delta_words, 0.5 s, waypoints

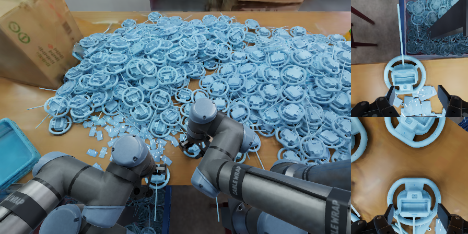R 77 722 236, 0 100 0, -84 0 -54, 76. L -103 680 110, 1 100 0, -100 1 7, 76. Camera 762, 0 89 46, 100 0 0

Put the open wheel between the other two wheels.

R right 1 down 9 near 1 tipaway 0 close 40 L left 124 down 15 away 13 cw 24 close 24
